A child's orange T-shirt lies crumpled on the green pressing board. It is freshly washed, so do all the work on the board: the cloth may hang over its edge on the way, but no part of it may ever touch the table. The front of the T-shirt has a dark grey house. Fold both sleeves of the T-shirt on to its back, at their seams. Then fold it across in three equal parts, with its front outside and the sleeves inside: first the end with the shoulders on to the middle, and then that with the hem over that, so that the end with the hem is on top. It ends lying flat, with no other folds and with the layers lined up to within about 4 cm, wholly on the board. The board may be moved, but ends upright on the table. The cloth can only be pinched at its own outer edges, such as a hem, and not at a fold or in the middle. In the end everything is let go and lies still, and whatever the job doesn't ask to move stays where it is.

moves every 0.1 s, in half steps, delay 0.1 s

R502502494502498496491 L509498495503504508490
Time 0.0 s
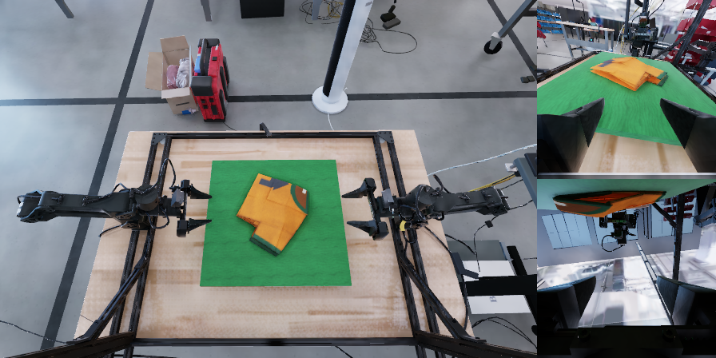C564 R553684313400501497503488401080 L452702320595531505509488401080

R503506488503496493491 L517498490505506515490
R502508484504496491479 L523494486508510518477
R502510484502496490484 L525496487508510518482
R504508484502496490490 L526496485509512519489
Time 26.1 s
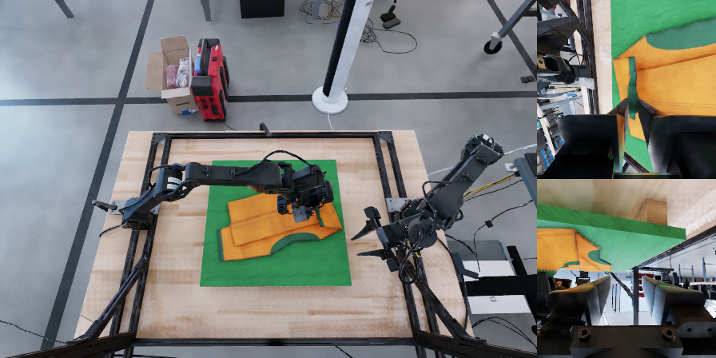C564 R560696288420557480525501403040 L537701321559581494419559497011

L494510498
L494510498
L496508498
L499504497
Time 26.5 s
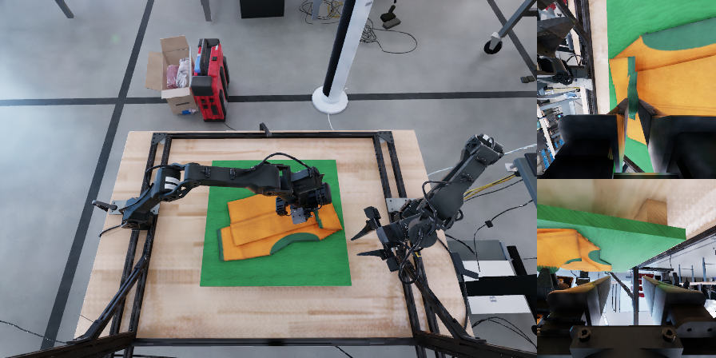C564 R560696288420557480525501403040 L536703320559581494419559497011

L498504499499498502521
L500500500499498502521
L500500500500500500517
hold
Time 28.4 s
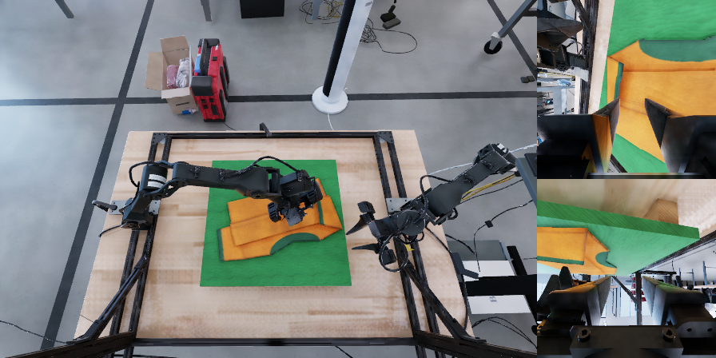C564 R557696292423560480525500403040 L529703319561580496422558475035

R484498517502500496500 L474498496486478498500
R484498517 L471498497486478498500
R484500517502498496500 L470498498486476496500
R486502518 L473500497484478498500
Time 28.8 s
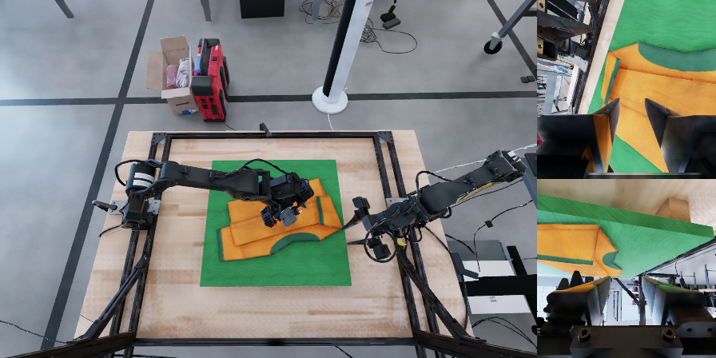C564 R553697296424562481524500403040 L523702318562578499430556456035

R484500517500500496500 L473498497484478498500
R484500517 L471498497484478498500
R483498519502500496500 L473498497486478496500
R483500519 L473498497486478498500
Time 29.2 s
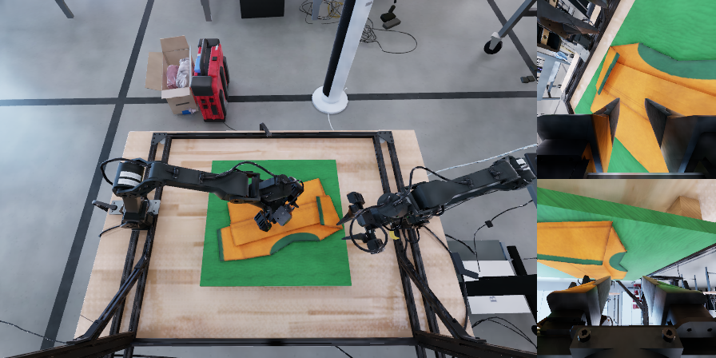C564 R551697300426564481524500403040 L518702318564577500437552442035

R484500517500498496500 L471498497486476498500
R486500518 L473500497486478498500
R483498519501500498500 L473500497486478498500
R483500519502500496500 L472500499484476498500
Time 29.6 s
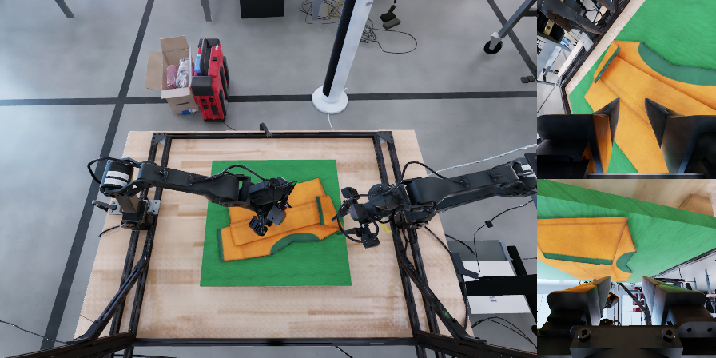C564 R548697304428567481525499403040 L512701317564576503449545427035

R483500519 L473498497484478498500
R484500517502500496500 L471500497486478498500
R486500518 L471498497486476498500
R483498519502500496500 L474498496486478496500
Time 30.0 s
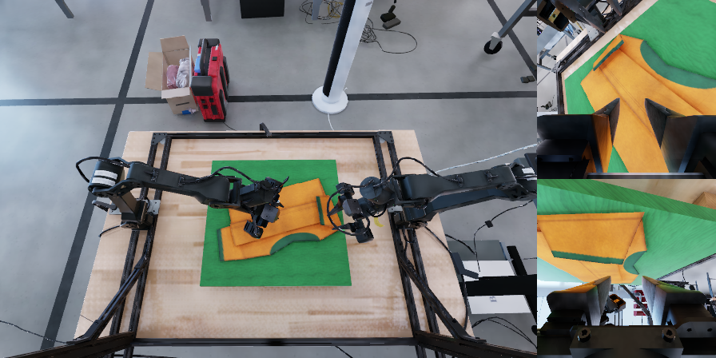C564 R544697307429569482524500403040 L506701316565576506463538415035

R483500519 L473498497484478496500
R484500517500498496500 L472500499484478498500
R484500517 L473500497486478498500
R483500519502500496500 L473500497486478498500
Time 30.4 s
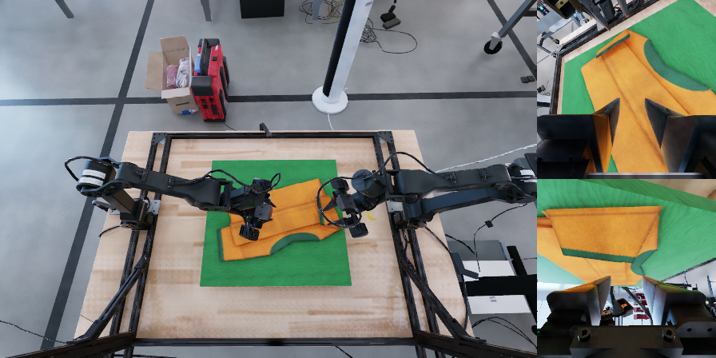C564 R541697311431570482525499403040 L501700315565575508477530407035

R483500519 L471500497486476498500
R483500519502500496500 L471498497484478498500
R486500518 L473496497484478498500
R483500519502500496500 L471500497484478498500
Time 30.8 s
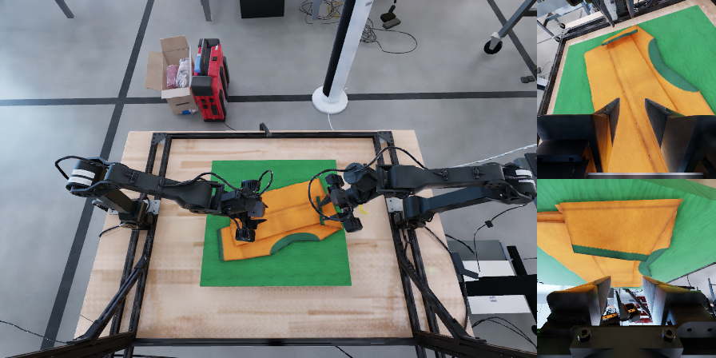C564 R538698315433572482525499403040 L495700315565575511492520402035

R486500518 L474498496486478498500
R484498517502498496500 L471500497486478498500
R484500517 L471498497486476498500
R486500518500500496500 L473500497486478498500
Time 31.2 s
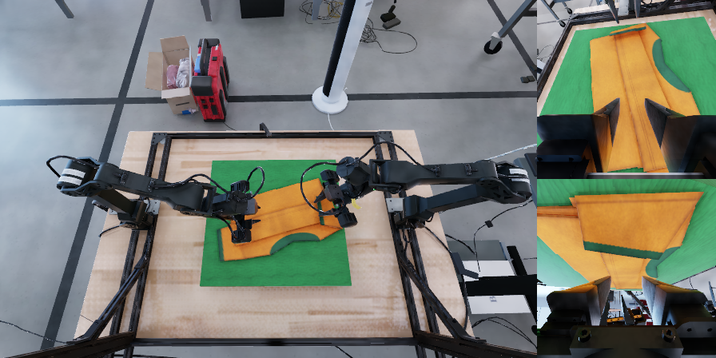C564 R536698318435574483525499403040 L490699314564576513507512401035

R483502519 L473500497486480498500
R482502518 L473500497488482497500
R484502517501498498500 L471502497488482497500
R491500511 L484504498494488500500
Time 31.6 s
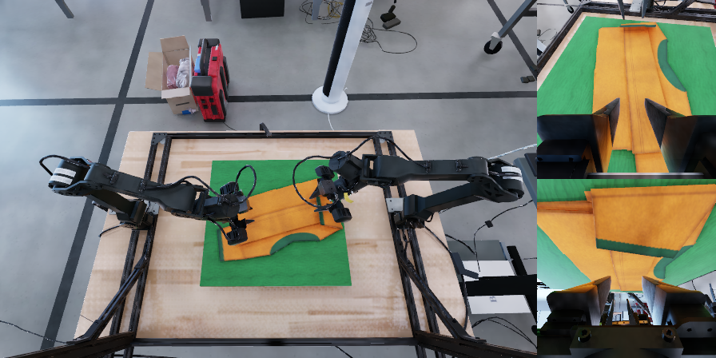C564 R532698322437575483525498403040 L484699313563576516522502402035

R493508506 L489508500
R493516506 L491514501
R492518508 L490518498
R494516508 L492516499
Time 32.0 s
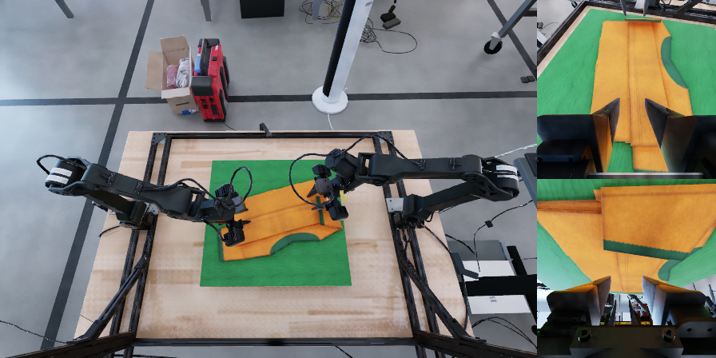C564 R531701324437576483525498403040 L482702313562576516524501403035

R496510505 L494510498
R497510503 L494510500
R497512501 L496510500
R497512501 L496514500
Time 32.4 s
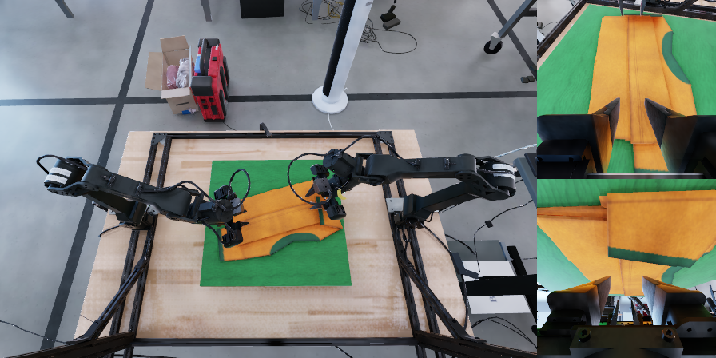C564 R530703325437576482525498403040 L481704313563576516524501403035

R497512503 L498510499
R497510501 L497510501
R499510502 L498510499
R497508501 L498510499
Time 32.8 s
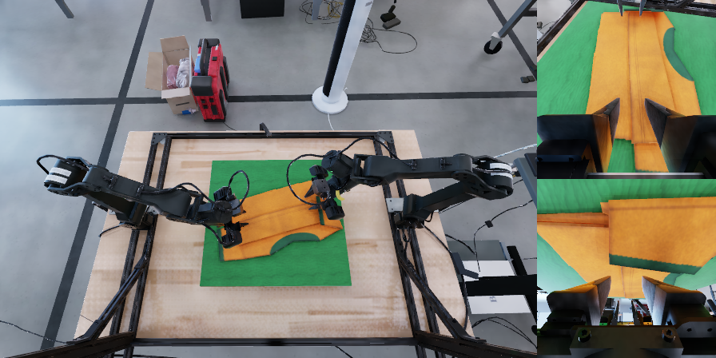C564 R530705325437576482525498403040 L480706313563576516524501403035

R497508501 L498510499
R497508501 L499510502
R500508500 L499510502
R500510500 L500510500
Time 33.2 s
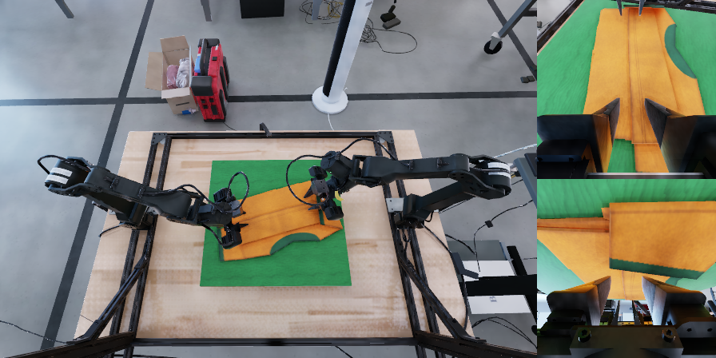C564 R530707325437576482525498403040 L480708313563576517524501403035

R500510500 L498510499
R500512500 L500510500
R500510500 L500510500
R498506499 L502508501
